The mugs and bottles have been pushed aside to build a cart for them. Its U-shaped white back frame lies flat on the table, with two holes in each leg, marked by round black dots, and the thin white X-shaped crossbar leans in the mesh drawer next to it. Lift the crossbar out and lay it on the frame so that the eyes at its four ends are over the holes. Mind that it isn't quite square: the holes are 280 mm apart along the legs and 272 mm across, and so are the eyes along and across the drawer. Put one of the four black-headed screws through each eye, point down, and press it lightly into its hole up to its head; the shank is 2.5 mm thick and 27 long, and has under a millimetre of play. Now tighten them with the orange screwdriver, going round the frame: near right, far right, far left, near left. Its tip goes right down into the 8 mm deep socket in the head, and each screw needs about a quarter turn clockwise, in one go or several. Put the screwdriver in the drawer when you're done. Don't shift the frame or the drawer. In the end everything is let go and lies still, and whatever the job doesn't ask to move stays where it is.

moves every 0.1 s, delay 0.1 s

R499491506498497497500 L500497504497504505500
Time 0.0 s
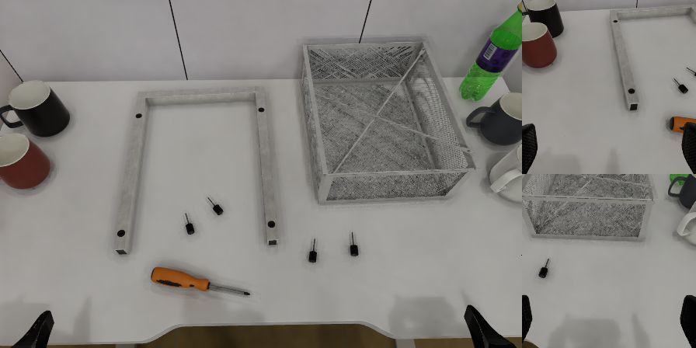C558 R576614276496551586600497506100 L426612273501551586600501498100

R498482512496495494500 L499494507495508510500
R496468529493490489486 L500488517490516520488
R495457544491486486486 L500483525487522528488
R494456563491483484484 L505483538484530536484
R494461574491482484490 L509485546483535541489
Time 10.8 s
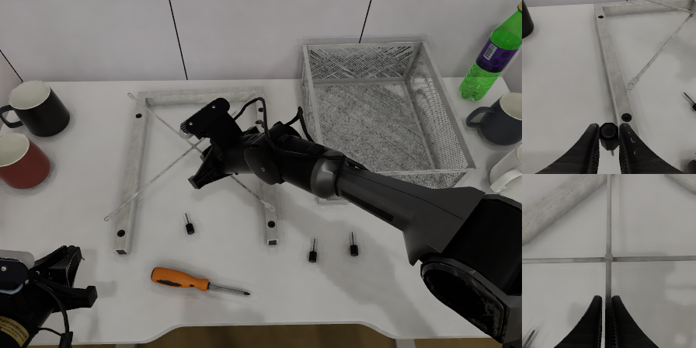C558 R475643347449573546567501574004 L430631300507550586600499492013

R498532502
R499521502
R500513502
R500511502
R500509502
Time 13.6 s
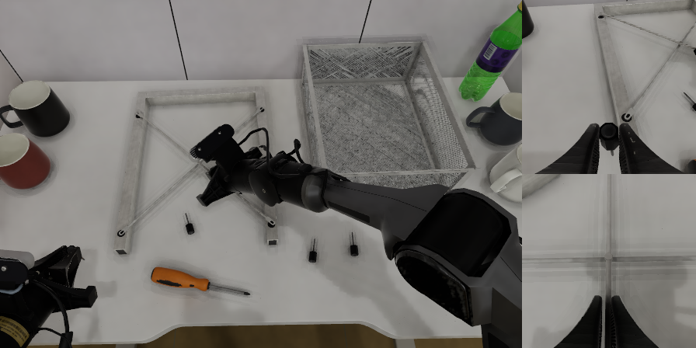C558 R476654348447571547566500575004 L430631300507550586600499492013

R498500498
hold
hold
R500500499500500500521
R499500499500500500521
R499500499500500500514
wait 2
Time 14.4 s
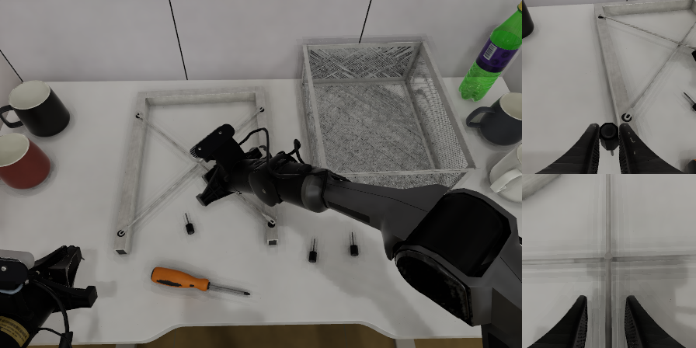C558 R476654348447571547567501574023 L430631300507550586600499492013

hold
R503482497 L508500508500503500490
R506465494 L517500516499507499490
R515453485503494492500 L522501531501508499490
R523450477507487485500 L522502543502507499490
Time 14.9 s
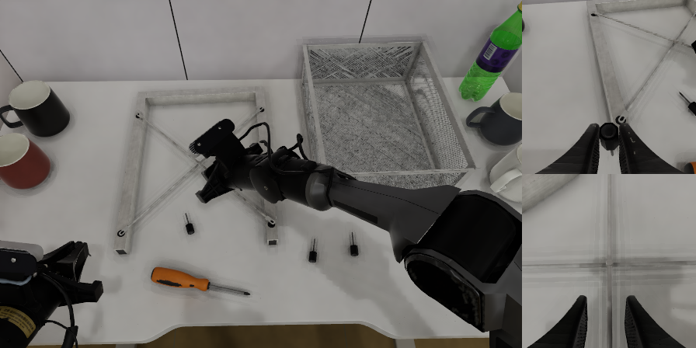C558 R477646347447571547566499575023 L434632304512552584599498486013

R535470468513475472500 L514507541504503500490
R544491461518465462500 L505511534505499502490
R551506458520458456500 L497517520504496502490
R555510458520455454500 L494522510502496502490
R558509460519453454500 L496519501
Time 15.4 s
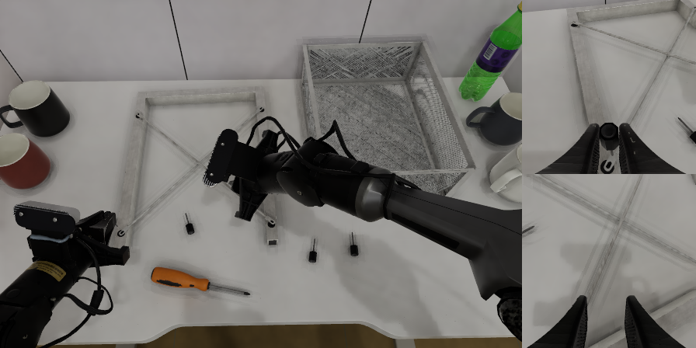C558 R494638332460580544514458590023 L438638317514550585599500484013

R560508462518453454500 L498510498
R563508463516453454500 L498504497
R565508464514453454500 L498504497
R567508466512453453500 L498504496
R569508467511452453500 L498504496
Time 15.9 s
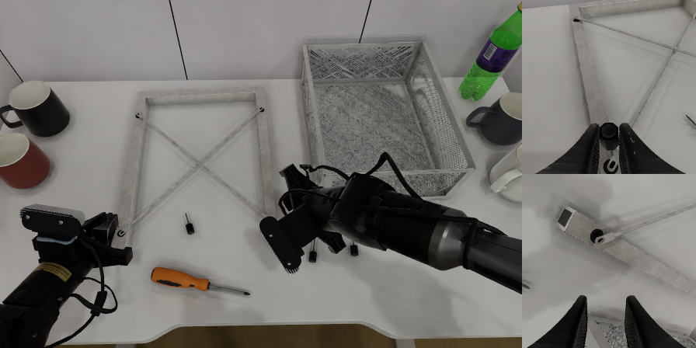C558 R520640318482587545431456557023 L438640318514550586599500484013

R567508471509454454505 L498504497
R565508473507457455505 L499502498
R547520482504470467500 L499500499
R532531489501482479500
R516525495500492490500
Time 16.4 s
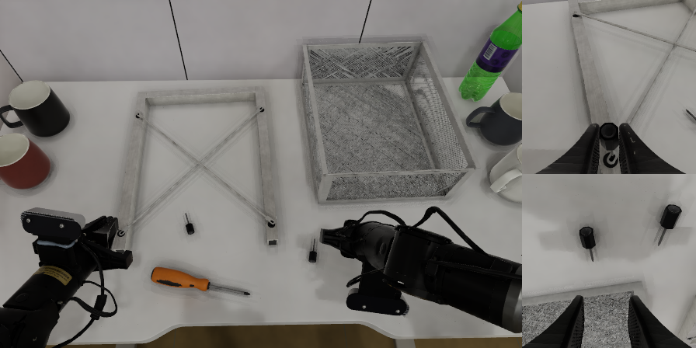C558 R542645309501587550400497507028 L437641317514551585599500484013

R506514499500497496500
R504506500
R504504500
R505505499
R505504499
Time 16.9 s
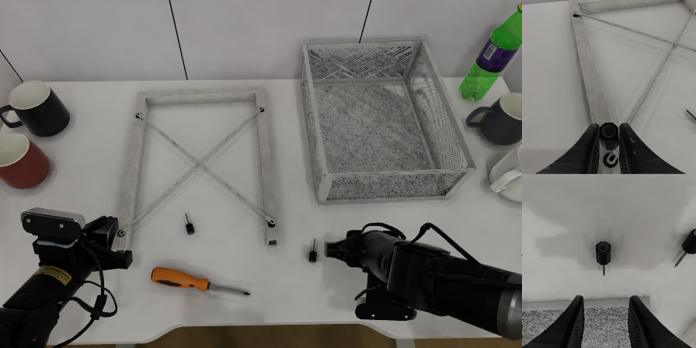C558 R543647309500586551400499503028 L437641317514551585599500484013

R504504499
R504502499
R503501500
R502501500
hold
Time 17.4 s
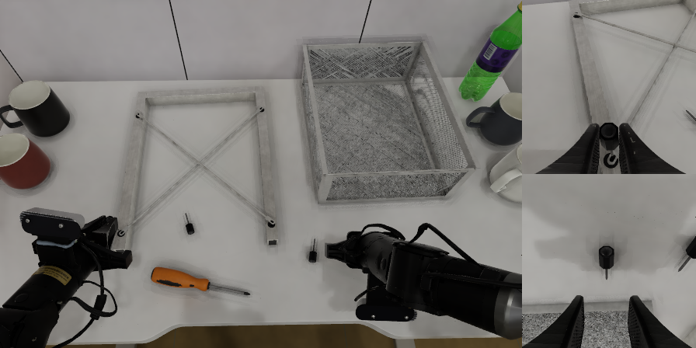C558 R543648309501586550400500503028 L437641317514550585599500484013

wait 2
L501502501
L501504502
L501506502
L501506502
L502505502
L502503502
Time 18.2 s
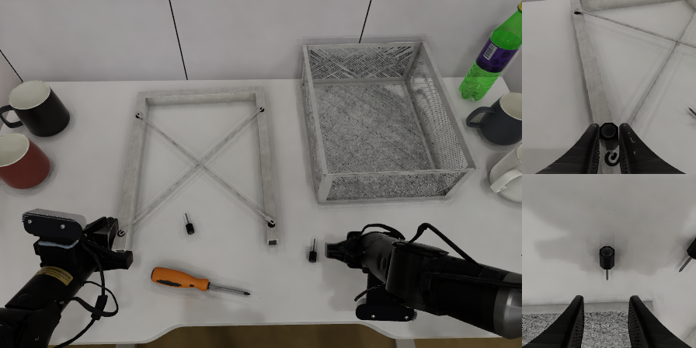C558 R543648309501586550400500504028 L437642317513551585599500485013

L502502501
L502501501
L502501501
L502501501
L502501501
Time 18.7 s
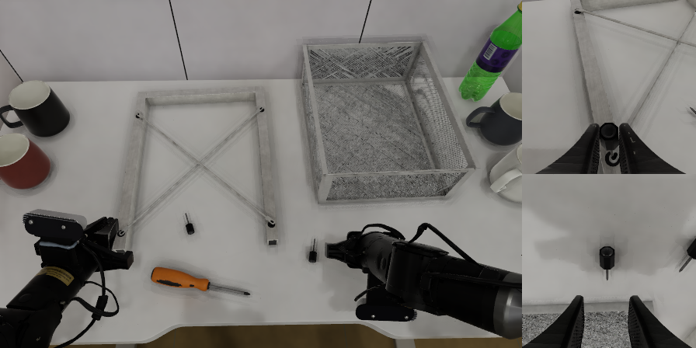C558 R543648309501586550400500504028 L437643317513551585599500485013

L502501500
hold
hold
hold
hold
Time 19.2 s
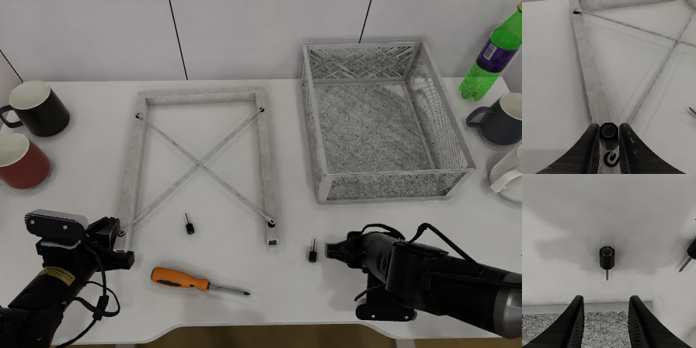C558 R543648309501586550400500504028 L438643317513551585599501484013

hold
L501501500
L501502500
L500503500
L499503500
L499502500
L499502500
L499503500
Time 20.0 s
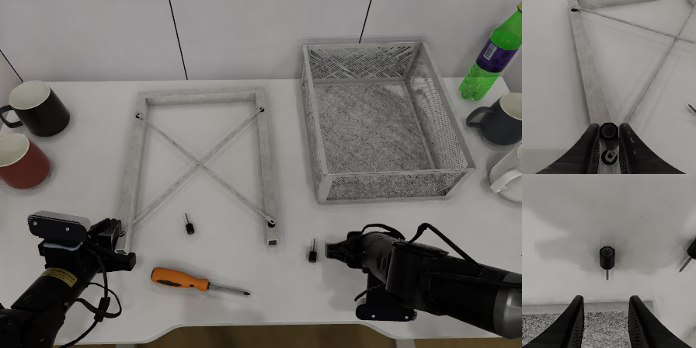C558 R543648309501586550400500504028 L438644317514550585599501484013

L499502500
L498502500
L497501499
L497502499
L498503499
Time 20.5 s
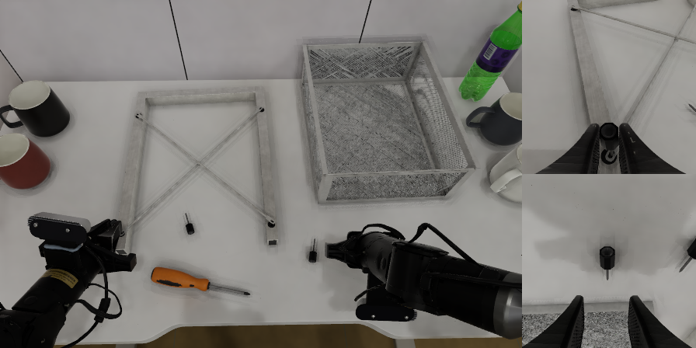C558 R543648309502586550400500504028 L438644317514550585599500484013

L498503499
L498504499
L498505499
L498504499
L499504498
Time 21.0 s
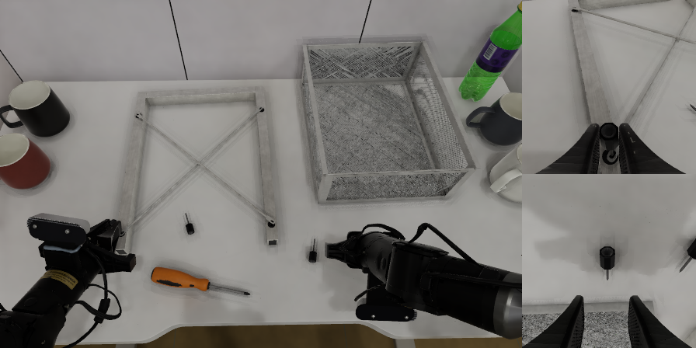C558 R543648309502586550400500504028 L438645317514549586599500484013

L499504498
L499504498
L498504499
L498504499
L499504498
L500503498
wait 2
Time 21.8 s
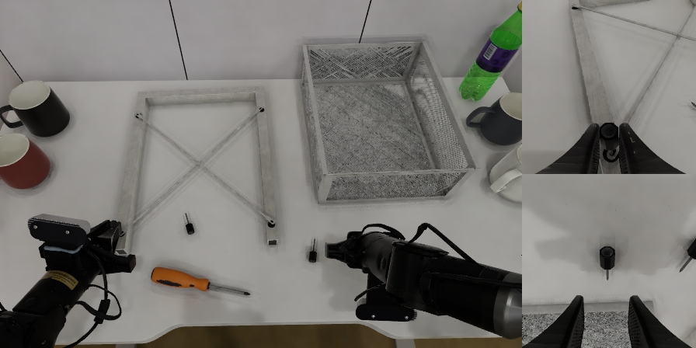C558 R543648309502586550400500504028 L437645317514550586599500484013

R500513503 L499505499
R500525506 L498510499
R499529506 L499513498
R496525507 L499515498
R496519505 L499514498
R496516503 L499513498
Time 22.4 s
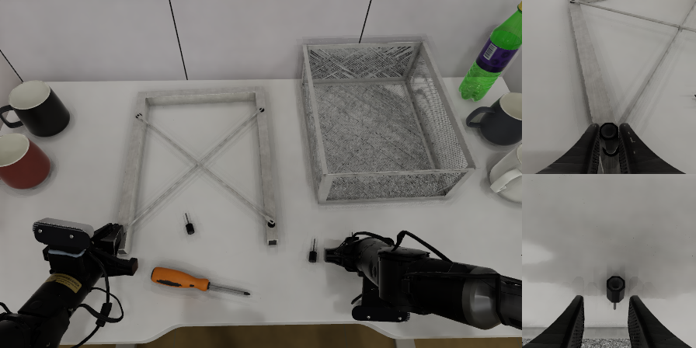C558 R545658310504586550400502504028 L437649317514550586599501484013

R496509501 L499509498
R496504501 L498508497
R497501501 L498508497
R497501500 L498507498
R497500500500500501494 L498507498497499500490
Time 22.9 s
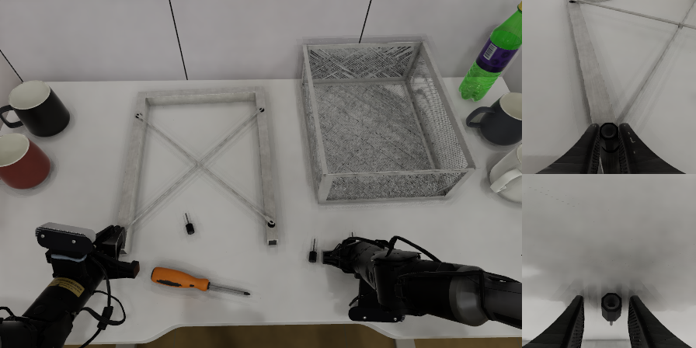C558 R544660311503586551400501504028 L437650317514547587599501483013

R497500500500500501494 L498507498496499500490
R498500500 L498507498497499500490
R497500500 L498508498496499500490
L498507498496499500490
L498507498496499500490
R499500500500500500478 L498504499496499500490
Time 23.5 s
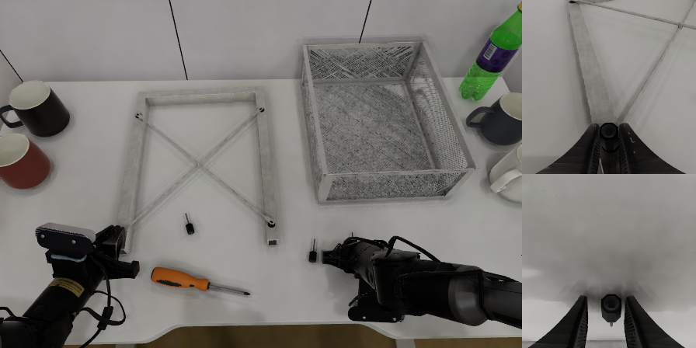C558 R544661310503586550400501505023 L437650317514547587599501483013

R500500500500500500478 L499500500496499500490
R500500500500500500489 L499499500497499500514
R499500500500500500489 L499500500498499500514
R500500500500500500489 L499500500499499500510
R500500501 L499495503
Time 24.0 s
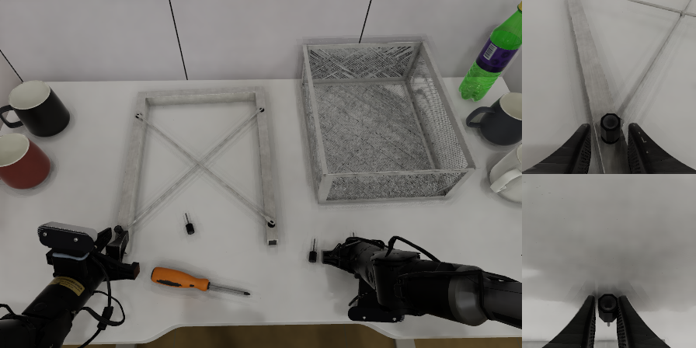C558 R544661311503586550400501505012 L437652316514553584599501483025

L499493504503499499500
L500493504503500499500
L500476500503500499500
L500460497503500499500
R499483500 L508456496499508507500
R499466500 L516460495496516516500
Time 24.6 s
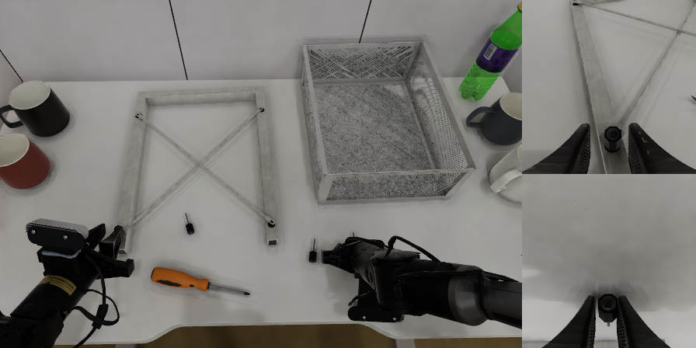C558 R544660311503586550400501504012 L437642315514550585599501483025

R492453498499505507490 L529480497493529529500
R488449496498510514490 L537497498492538538500
R474468494495522528490 L537508499494544544500
R463488493492531539490 L535510500495546545500
R457498495489537545490 L530512499496547545500
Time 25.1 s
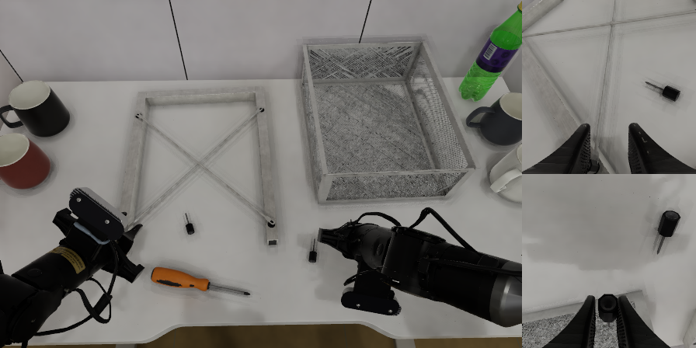C558 R536646309492588547405478524012 L450640315524569568568538437025

R453497499489540549490 L528510499497548545500
R456494502487541548490 L524509500499548544500
R459492504485542548490 L520507501499548544500
R464490507482542547490 L517505503500548545500
R468487509481542548490 L515503504501547545500
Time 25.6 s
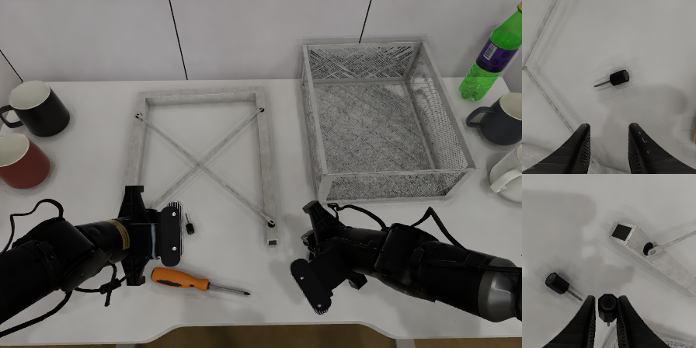C558 R517645309461581544462442572012 L461643315516586548485550415025

R473484513481541547490 L514499506501547545500
R476481516481541547490 L513497508501547545500
R482479520480540547490 L513493510501545545500
R486477523480540548490 L512492510502544545500
R492481522481536545490 L508505508502531534500
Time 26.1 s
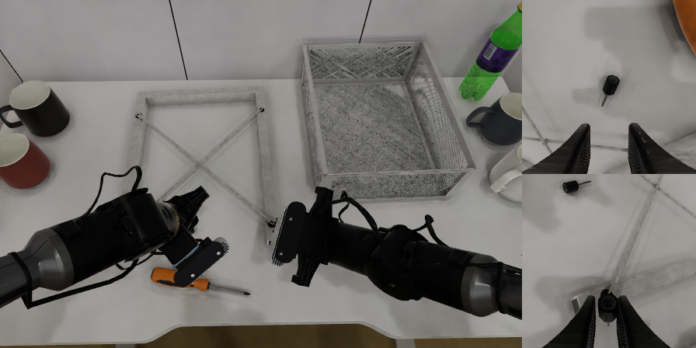C558 R506639315443564552542468585012 L468643317493589544415517450025

R496485521484531540490 L504520506501519522500
R499502515490521527490 L501518505501509511500
R501515509495512515490 L500510503501505505500
R503514505499506507490 L501503501501503503500
R503505503500503503490 L502502501
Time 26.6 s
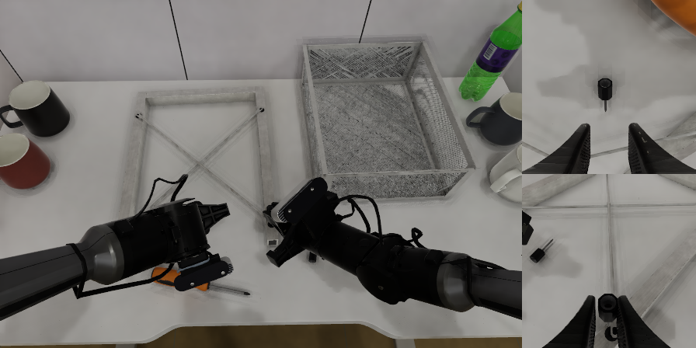C558 R504641320439553559569499572012 L468647319483587546407500464025

R503497503501502503490 L502502501
R503495502 L502501501
R503496502
R502496502
R502496502
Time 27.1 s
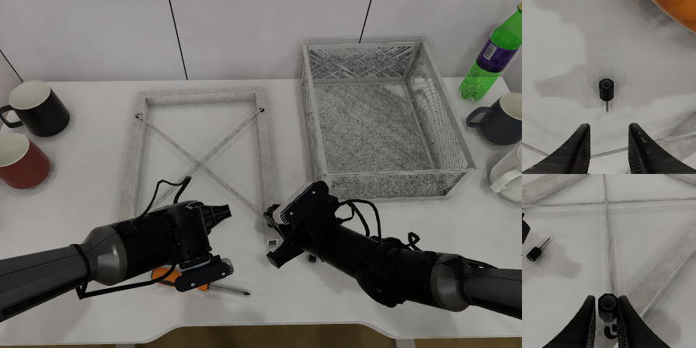C558 R505641320439552560570501571012 L468648319483587546406499466025

R501497501
R501497501
R500498500
R500498500
hold
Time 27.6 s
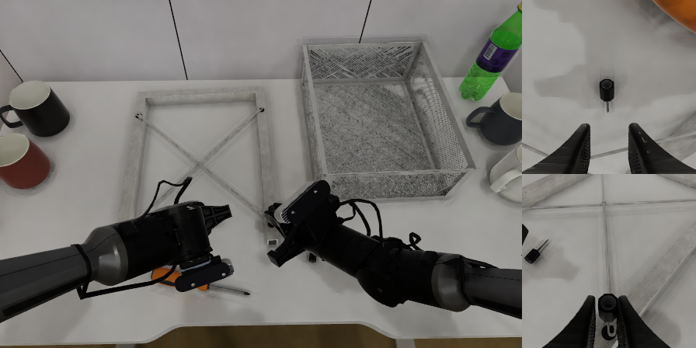C558 R505641321439551561571501571012 L468648319483587546406499466025

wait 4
R501502501
R501504503
R501506503
R501509502
R500509500
R500508499
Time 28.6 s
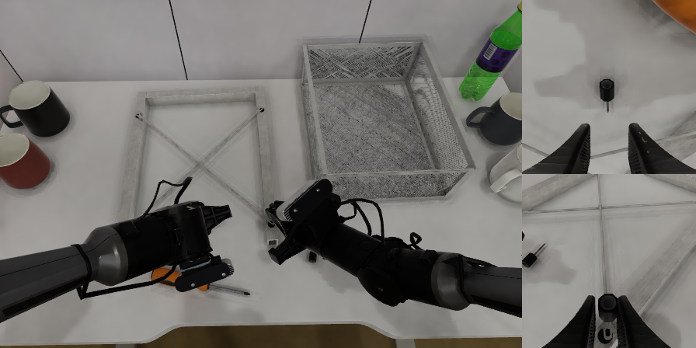C558 R505641322439550561571501570012 L468648319483587546406499466025

R500507499
R499506500
R499506500
R499505500
R500503500
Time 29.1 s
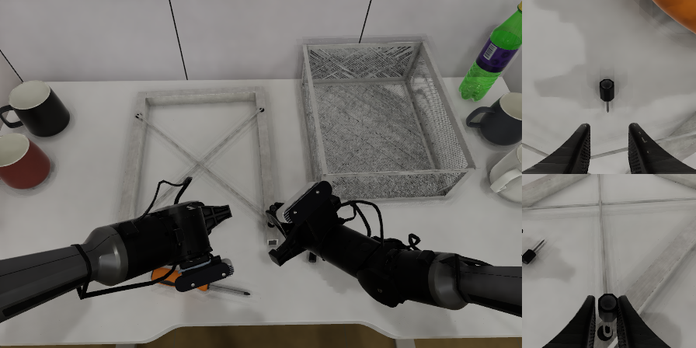C558 R505642322439550561571501570012 L468648319483587546406499466025

hold
hold
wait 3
R500501500
R499502500
R499502500
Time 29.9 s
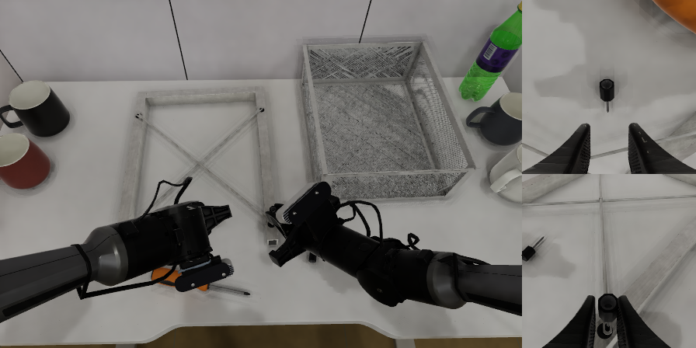C558 R505643322439551561571501571012 L468648319483587546406499466025

R499502500
R500501500
R500502499
R500503499
R500504499
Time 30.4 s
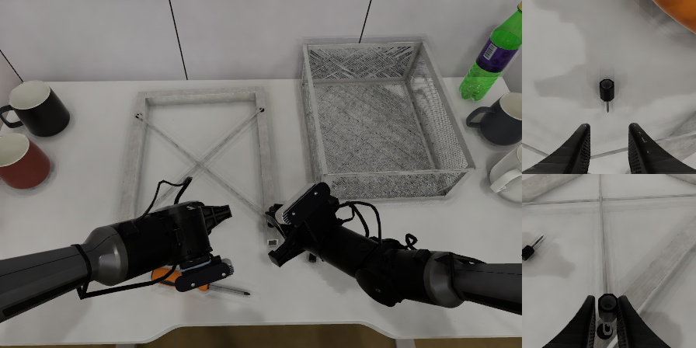C558 R505644322439550561571501571013 L468648319483587546406499466025

R500503499
R500503499
R500503499
R500503499
R500503497
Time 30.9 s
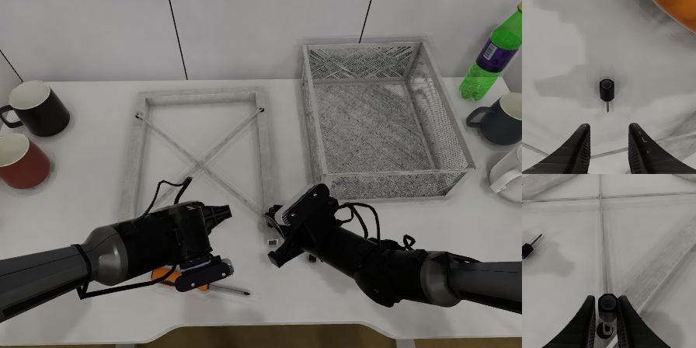C558 R505645322439551561571501571013 L468648319483587546406499466025

R500503496
R500503496
R500503496
R500503497
R499503497
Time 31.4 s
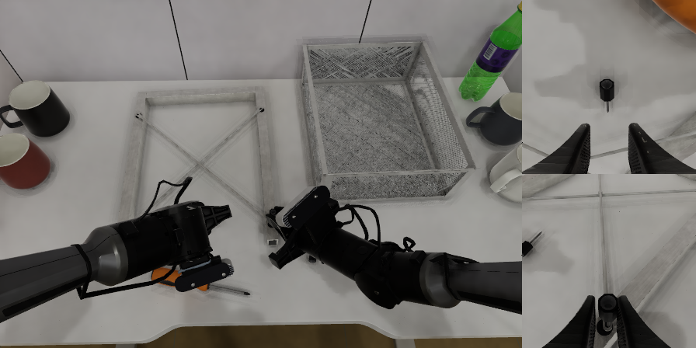C558 R506646322439550561571501570013 L468648319483587546406499466025

R499503497
R500504497
R500504497
R500503498
R500503498
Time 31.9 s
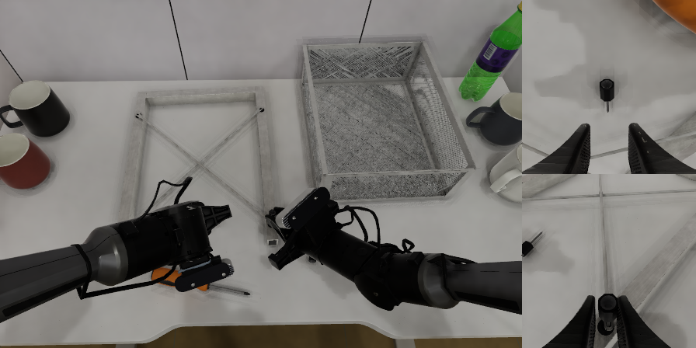C558 R505646321439550561571501570013 L468648319483587546406499466025

R500503498
R500503498
R500503498
R500503498
R500503498
R501502498
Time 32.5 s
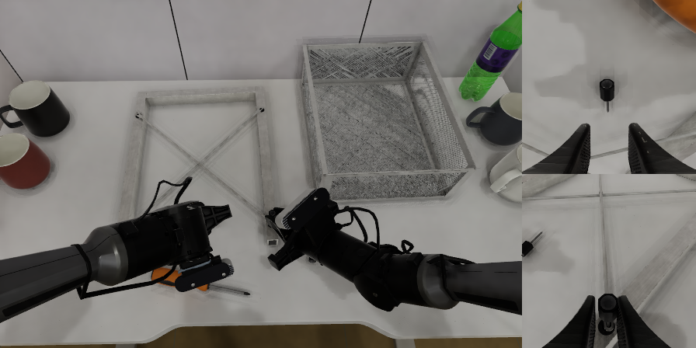C558 R505646321439550561571501570013 L468648319483587546406499466025

R501502499
hold
hold
R501504499 L499513503
R501509499 L499525507
R502513499 L498530507
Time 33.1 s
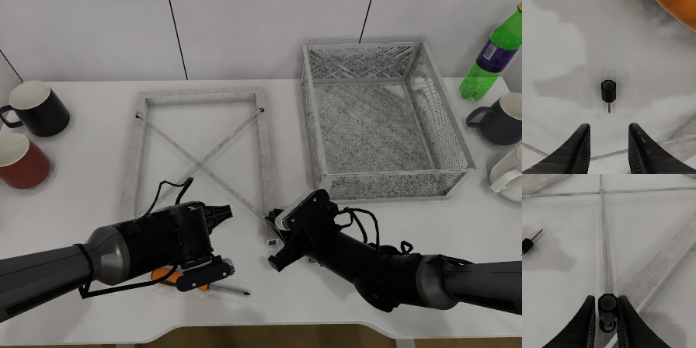C558 R505647321439550561571501570013 L469650320483587547406500467025

R502515500 L495529505
R502514500 L494523502
R502513499 L494519501
R502510498 L495513499
R502509498 L494508499
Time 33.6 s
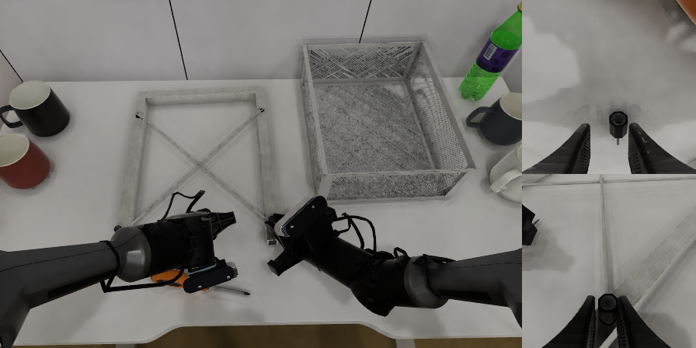C558 R505652321439549562571501570013 L469659321484587547406500467025

R502507499 L494505499
R502506499 L494504499
R502506499 L494504498
R502507498 L494504498
R502506498 L495503499
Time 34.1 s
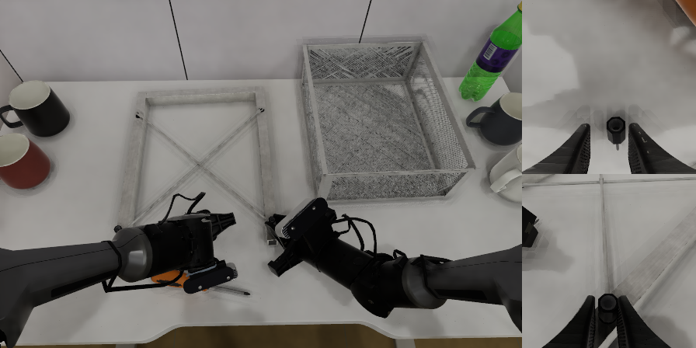C558 R505652321438548562571500570013 L469659321483587547406500467025

R502507499 L497502499
R502506499
R501502499 L499501500500499500475
R500498500 L500500500500499500475
R500499500498500498515 L500500500500499500488
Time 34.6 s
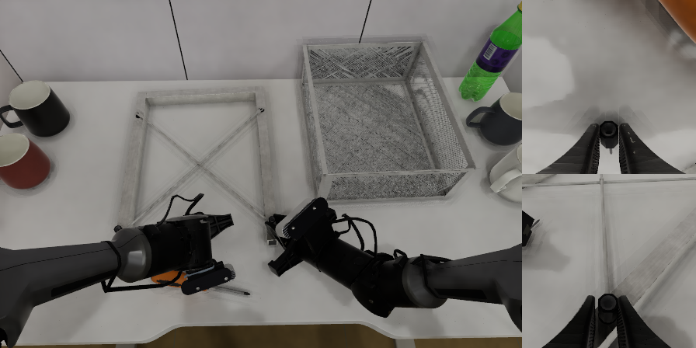C558 R505652321438548562571501571013 L468660321483587547406500466013

R500499500498500498515 L500500500500500500488
R500497501499500499510 L501500500500500499488
R498492503
R498492503
R498492503
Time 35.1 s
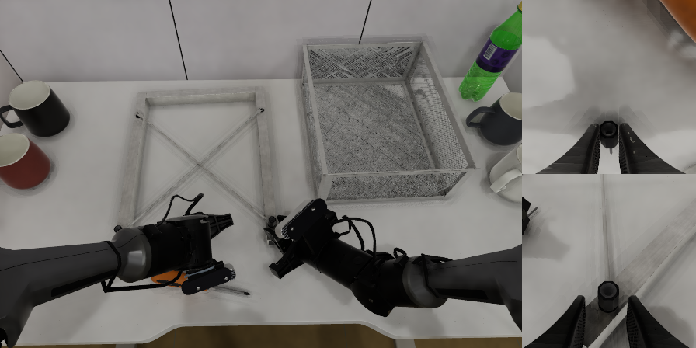C558 R506654320440553560571501571026 L468660321483587547406500466013

R499476501
R501461498
R512447501502503502500 L500483500
R522441504503506502500 L500466500
R545447512503513502506 L503451505500494493490
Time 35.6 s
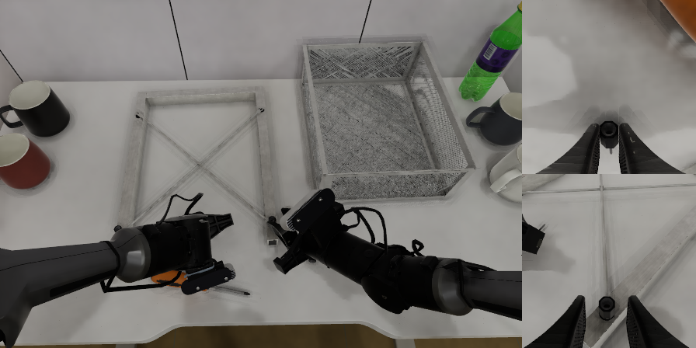C558 R509640319441552561572501569026 L469657321484587547406500467013

R564455518503518503506 L503444510501486487490
R576463516503522503507 L506461520501474475490
R580470509502523503505 L508480527501464465490
R581474499503523501507 L509490536502457459490
R582476494503525502505 L511491542503455455490
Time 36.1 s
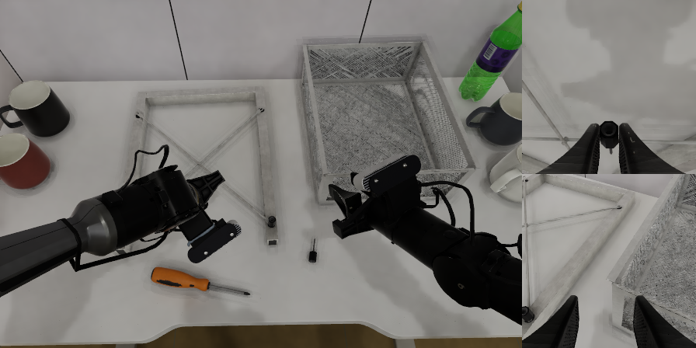C558 R540624326461548578590501544038 L469645329496589545430529435013

R581478484503526501507 L508490548504455455490
R581480477503527501505 L504488552504455455490
R572485471503526501507 L498485556505454455490
R563489469504524501505 L492483559505454455490
R546493474503519500500 L483481561506454454490
